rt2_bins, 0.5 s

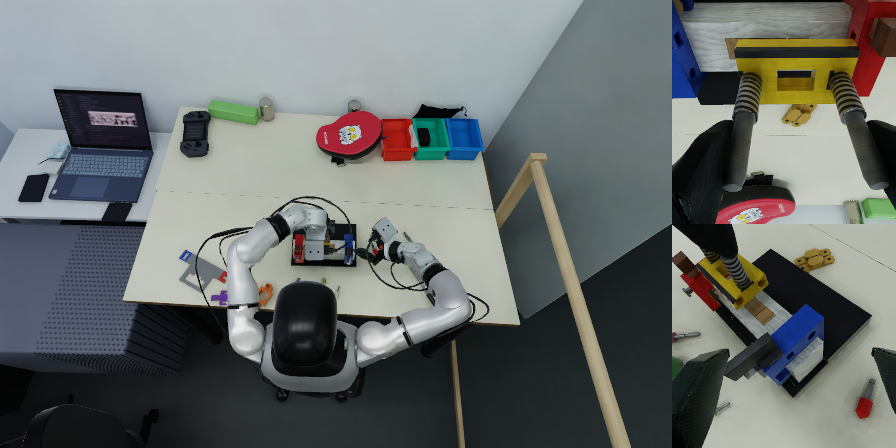R 318 -132 151, 46 68 -56, 74 -64 -17, 81. L 338 10 158, 26 0 -96, -2 100 0, 70. Camera -155 -40 1126, 48 0 -88, 3 -100 2

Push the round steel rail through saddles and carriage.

0 128 128 128 128 128 128 1 128 129 117 128 128 128 165
